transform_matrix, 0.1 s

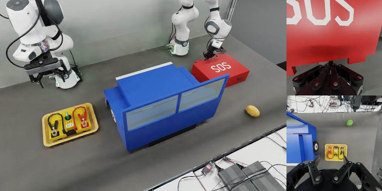R 567 -555 480, 2 1 -100, 1 -100 -1, 84. L 276 600 76, -12 -21 -97, 1 -98 21, 0. Camera 1335 -459 1077, -64 29 -71, 41 91 0
right matrix: 1.000 0.006 0.018 0.567 0.006 -1.000 0.008 -0.555 0.018 -0.008 -1.000 0.480; gripper: 0.084
left matrix: 0.993 0.009 -0.117 0.276 -0.016 -0.977 -0.214 0.600 -0.116 0.214 -0.970 0.076; gripper: 0.000

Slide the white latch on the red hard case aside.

right gripper: 0.085
left matrix: 0.995 0.015 -0.102 0.276 -0.008 -0.973 -0.229 0.613 -0.103 0.229 -0.968 0.075
